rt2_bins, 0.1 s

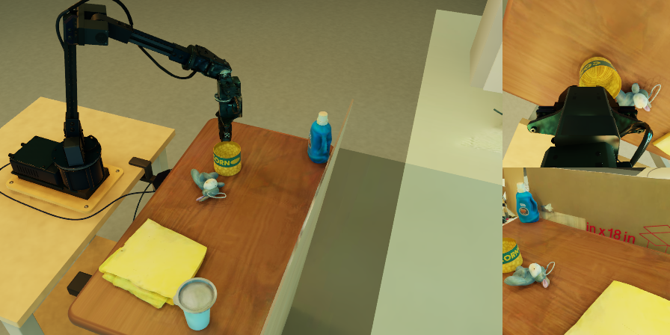R 258 180 84, 1 -2 -100, 48 -88 2, 22. Camera 600 -584 730, -26 70 -67, 94 35 0

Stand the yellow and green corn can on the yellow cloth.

0 128 128 128 128 128 128 145
